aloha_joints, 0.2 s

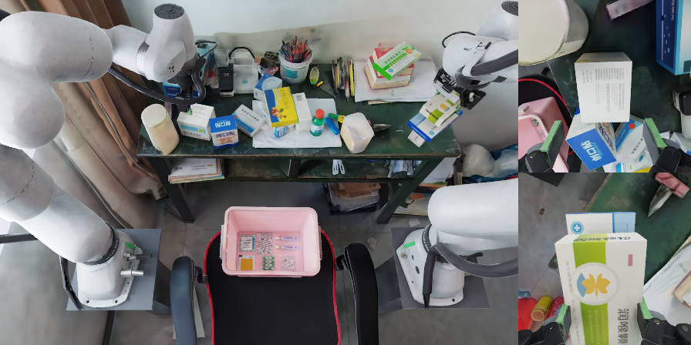R joints -7 -13 -3 -148 -1 135 -137, 419 -548 175, -1 0 -100, 77 64 0, 70. L joints -34 1 5 -135 0 136 -103, 441 236 156, -1 1 -100, 97 -24 -1, 90. Camera -264 27 1083, 44 0 -90, 0 -100 -1
[-0.592, 0.024, 0.093, -2.357, -0.001, 2.375, -1.790, 0.99, -0.124, -0.227, -0.053, -2.588, -0.017, 2.355, -2.393, 0.77]

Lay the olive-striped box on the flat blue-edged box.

[-0.592, 0.024, 0.093, -2.357, -0.001, 2.375, -1.790, 1.00, -0.121, -0.193, -0.054, -2.605, -0.016, 2.407, -2.391, 0.33]
